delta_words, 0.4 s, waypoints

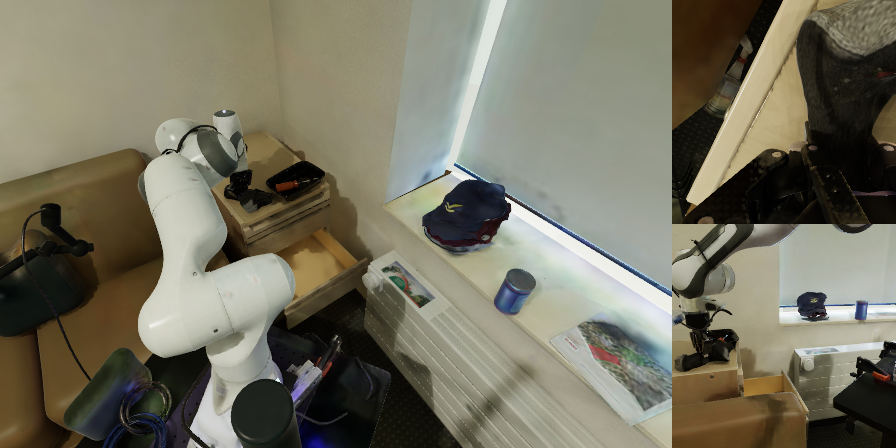R -358 915 1097, -1 100 0, 42 0 91, 27. Camera 938, 0 70 72, 100 0 0

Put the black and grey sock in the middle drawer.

R right 28 up 70 near 23 tipaway 1 ccw 3 tipleft 1 close 26
